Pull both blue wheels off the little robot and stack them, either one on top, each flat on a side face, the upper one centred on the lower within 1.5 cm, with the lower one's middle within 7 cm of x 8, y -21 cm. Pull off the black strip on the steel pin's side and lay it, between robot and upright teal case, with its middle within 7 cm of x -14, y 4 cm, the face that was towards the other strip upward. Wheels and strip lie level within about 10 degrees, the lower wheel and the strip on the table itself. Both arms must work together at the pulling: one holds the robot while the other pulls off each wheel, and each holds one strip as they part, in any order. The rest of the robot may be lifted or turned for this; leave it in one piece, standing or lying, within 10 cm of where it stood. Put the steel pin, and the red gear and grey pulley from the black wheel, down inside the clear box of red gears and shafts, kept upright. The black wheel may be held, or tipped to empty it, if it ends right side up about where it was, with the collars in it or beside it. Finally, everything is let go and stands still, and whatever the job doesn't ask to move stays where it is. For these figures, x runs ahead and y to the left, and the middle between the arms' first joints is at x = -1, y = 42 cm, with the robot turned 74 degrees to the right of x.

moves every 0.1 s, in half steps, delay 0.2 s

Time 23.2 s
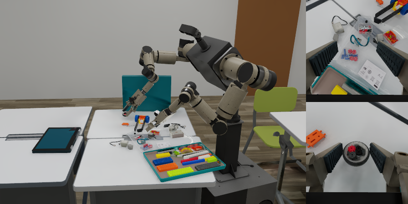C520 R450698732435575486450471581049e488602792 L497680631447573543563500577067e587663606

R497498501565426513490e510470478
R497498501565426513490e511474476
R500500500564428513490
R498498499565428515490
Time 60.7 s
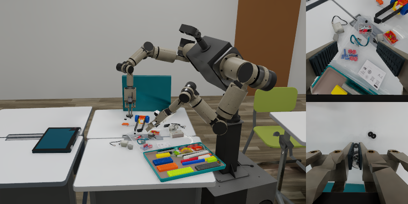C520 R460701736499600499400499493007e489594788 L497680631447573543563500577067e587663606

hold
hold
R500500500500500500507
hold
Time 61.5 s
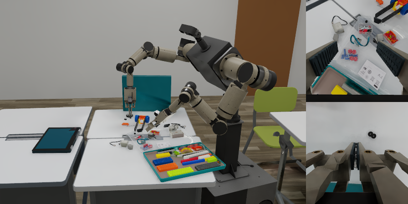C520 R460701736499600499400499493003e489594787 L497680631447573543563500577067e587663606

R518444464493506502500
R525444450493508502500
R531452439491506501500
R532456437489506502500
R532456437489508502500
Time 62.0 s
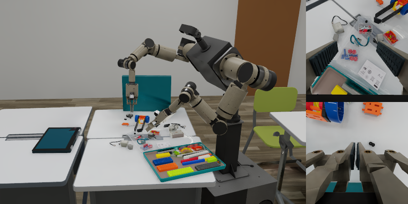C520 R464692727498600494400498497003e491588786 L497680631447573543563500577067e587663606

R532454437489508502500
R532454437489506502500
R531456439491506501500
R532456437490508503500
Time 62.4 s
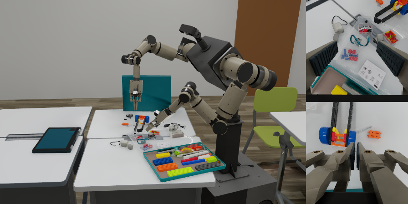C520 R471682714496599485400496503003e494582782 L497680631447573543563500577067e587663606

R532456437489508502500
R531456439489508500500
R532456437489508502500
R532456437490506503500
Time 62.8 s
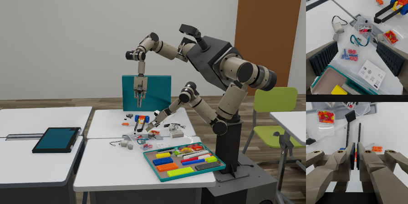C520 R478672700493597478401495509003e498577777 L497680631447573543563500577067e587663606

R517474466496504500500
R503494492
hold
hold
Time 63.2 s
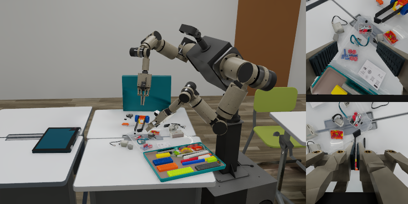C520 R483665690492596473401495513003e503574773 L497680631447573543563500577067e587663606

R501510492496502500500
R501520485493504502500
R501522485493506502500
R501518485493506502500
R501518485496504500500
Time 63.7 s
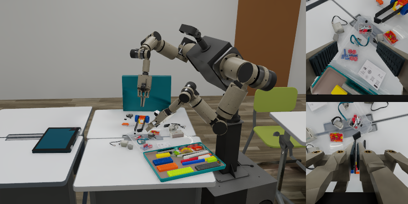C520 R483668688490595470401495516003e502575773 L497680631447573543563500577067e587663606

R502520484494504500500
R502522484493506502500
R500520487493506502500
R501520485494504500500
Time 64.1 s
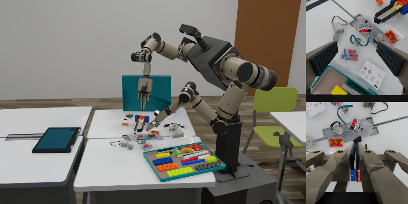C520 R483672684488593465402495520003e502577772 L497680631447573543563500577067e587663606

R499520485494504500500
R500522483493506502500
R501520485495504502500
R500518487496504500500
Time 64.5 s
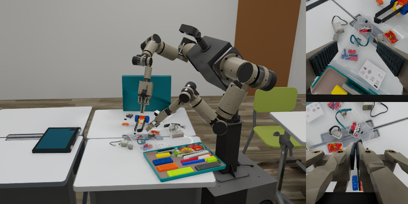C520 R483676681486591461403495524003e502579771 L497680631447573543563500577067e587663606

R502520484493506502500
R502522484491506501500
R501520485494504500500
R501520485496504500500
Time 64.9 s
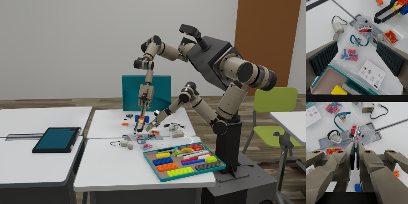C520 R483680677483588457404495528003e502581769 L497680631447573543563500577067e587663606

R500522483493506502500
R499522485493506502500
R502520488493504502500
R501518485493504502500
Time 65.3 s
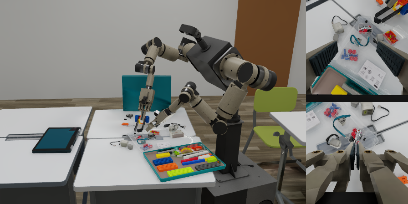C520 R483685673480586453405496532003e503584767 L497680631447573543563500577067e587663606

R502522484494504500500
R502522484494506500500
R500520487495506502500
R501520485495504502500
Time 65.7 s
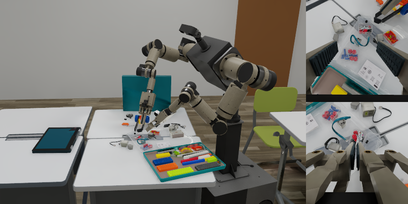C520 R483689670478583449407497536003e504587764 L497680631447573543563500577067e587663606

R500520483493504502500
R499522485491504501500
R500520487494504500500
R500520487496504500500
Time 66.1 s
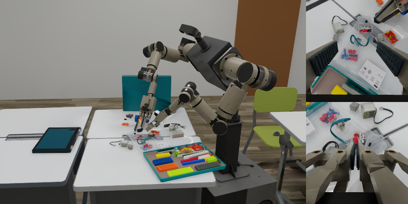C520 R483693666475580445408498539003e507590761 L497680631447573543563500577067e587663606

R500522483495504502500
R500520487496504500500
R501516492
R498514493
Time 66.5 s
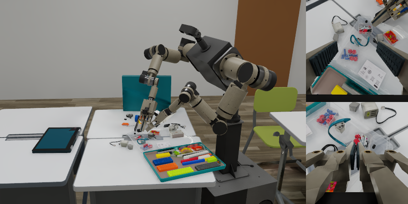C520 R483698663472577443409499542003e509594758 L497680631447573543563500577067e587663606

R498514493
R498514495
R499508497498502499515
R500502500498502499515
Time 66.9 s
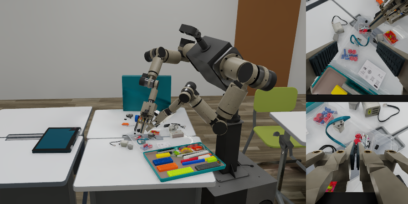C520 R483701662472577442410499543003e510598757 L497680631447573543563500577067e587663606

R500500500500500500511
hold
hold
hold
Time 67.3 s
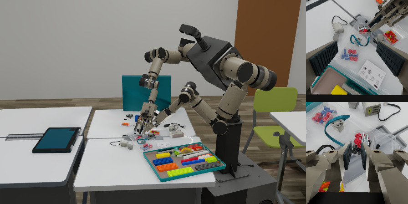C520 R483701661472577442410500543017e510598757 L497680631447573543563500577067e587663606

hold
R506482513
R514466526
R512460530
R512460532
R505478517
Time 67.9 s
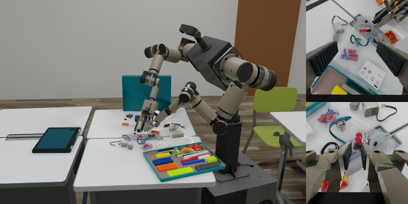C520 R485697665472577442410500543017e510591757 L497680631447573543563500577067e587663606

R499494502
hold
hold
R488478534508492501500
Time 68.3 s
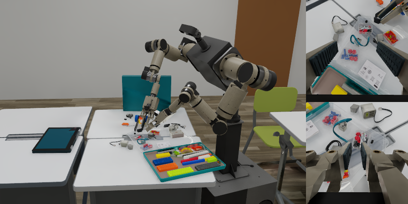C520 R486693668472577442410500543017e510583759 L497680631447573543563500577067e587663606

R476456566515484499500
R471448568516484497500
R470448570516486497500
R472448571516486497500
R470450570517484500500
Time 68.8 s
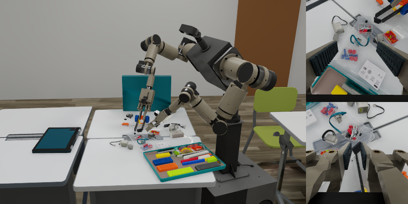C520 R481684681479583449406496533017e501579773 L497680631447573543563500577067e587663606

R469450567515484499500
R471450566513486499500
R480468548511490500500
R488488527507494498500
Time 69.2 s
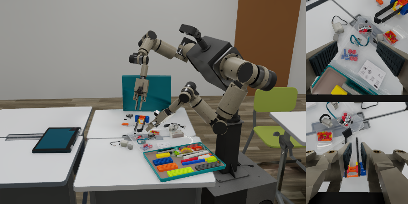C520 R475674697485590458402493520017e494575787 L497680631447573543563500577067e587663606

R490494522507494498500
R491494520506494500500
R492502521506494500500
R492510523506494500500
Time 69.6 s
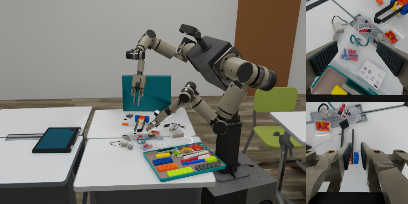C520 R472671704488592463401493514017e493574792 L497680631447573543563500577067e587663606

R492514523507494498500
R491512520507494498500
R492514516504494500500
R494520517504494500500
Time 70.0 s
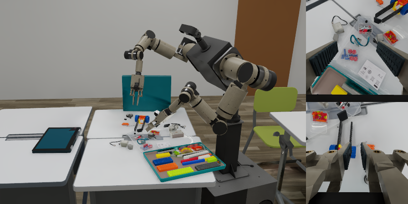C520 R471673709491594468401493509017e492575794 L497680631447573543563500577067e587663606

R493522519506494500500
R494518517506494500500
R494518517506496500505
R494520517507496498505
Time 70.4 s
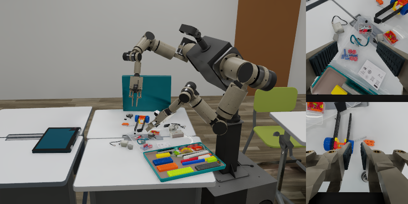C520 R469677713492595471400493504017e491578794 L497680631447573543563500577067e587663606

R494520517507494498500
R494518517504494500500
R494518517504494500500
R494520517506494500500
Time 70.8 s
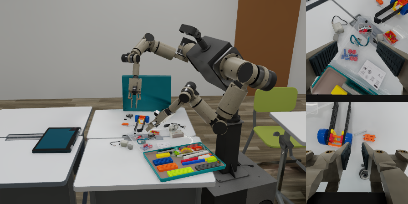C520 R468681717494597476400493500021e490581793 L497680631447573543563500577067e587663606

R494522517506494500500
R494518517506494500500
R494518517507494498500
R494520517507494498500
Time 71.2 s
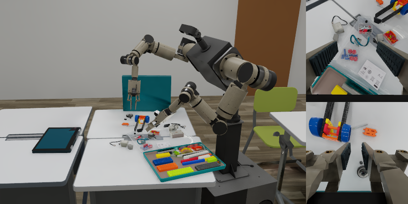C520 R466685720495598480400494495021e489583793 L497680631447573543563500577067e587663606

R494520517506494500500
R494518517504496500500
R494518517504496500500
R494520517506494500500
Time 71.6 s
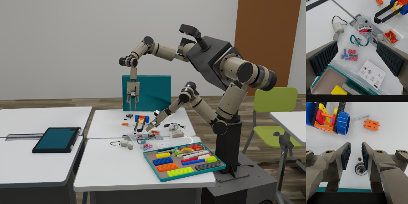C520 R465689724496599484401495490021e489586792 L497680631447573543563500577067e587663606

R494520517507494498500
R494518517507494498500
R497510509
R497510508502498501500
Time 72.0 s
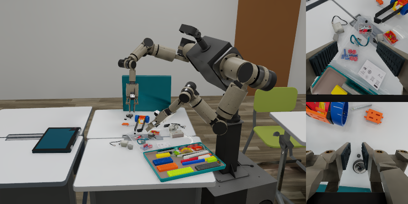C520 R463693728497599489401496486021e489589791 L497680631447573543563500577067e587663606

R496514511504496500500
R496514511504496500500
R497512509504496501500
R497510509
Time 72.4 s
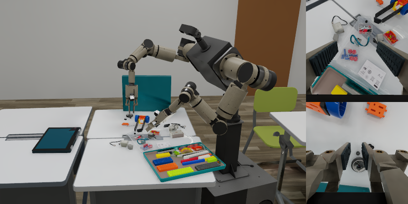C520 R463696730498600492401496483021e489591790 L497680631447573543563500577067e587663606

R497510509503496499500
R497508508
R498506506503498499500
R497506508
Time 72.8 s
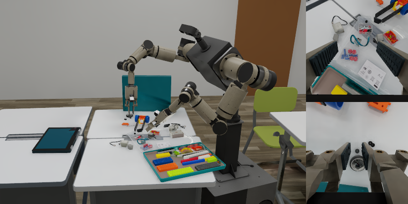C520 R462698732498600494402497480021e489592790 L497680631447573543563500577067e587663606

R498508506502498501500
R498506506
R498506506503498499500
R499506504
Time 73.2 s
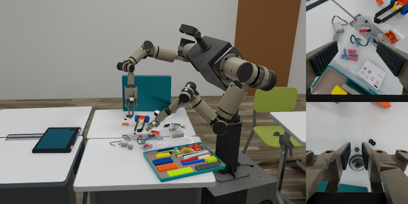C520 R461699733498600495402497479021e489593789 L497680631447573543563500577067e587663606

R499504502
R499504504
R499504504502498501500
R499504504
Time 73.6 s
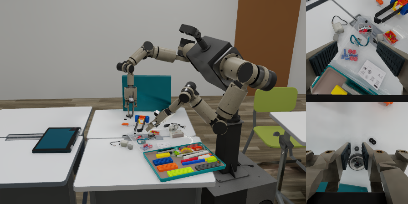C520 R461700734499600496402498478021e489594789 L497680631447573543563500577067e587663606

R499504504
R499504504
R499504502502498501500
R499502502
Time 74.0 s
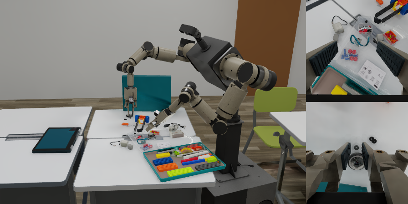C520 R461701735498600497403498478021e489594789 L497680631447573543563500577067e587663606

R499502504
R499504504503498499500
R499504504
R499504502
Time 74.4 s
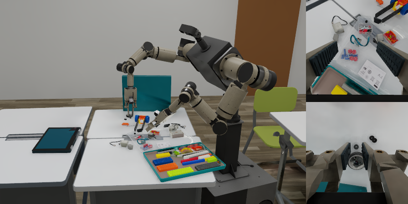C520 R460702735498600498403498477021e489595789 L497680631447573543563500577067e587663606

hold
hold
hold
hold
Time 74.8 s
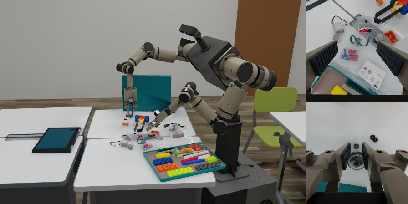C520 R460702736499600499403499476021e489596788 L497680631447573543563500577067e587663606

R500504500
R500508500
R500510500
R500506500
R500506500500500500495
R500506500500500500495
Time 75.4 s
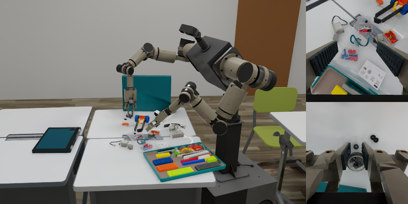C520 R460704736499600499403498476021e489597788 L497680631447573543563500577067e587663606

R500506500
R500506500
R500504500
R500504500
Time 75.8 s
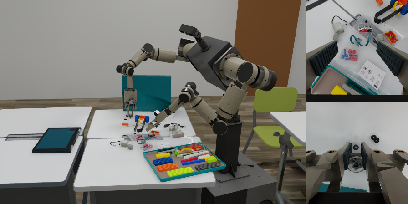C520 R460705736499600499403498476017e489598788 L497680631447573543563500577067e587663606

R500504500
R500504500
R500504500
R500504500
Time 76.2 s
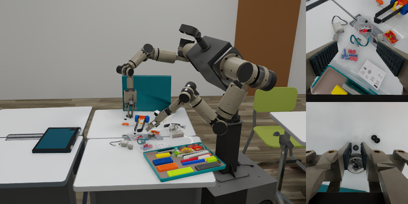C520 R460706736499600499403498476017e489598787 L497680631447573543563500577067e587663606

R500504500
R502506501
R502504501
R500504500
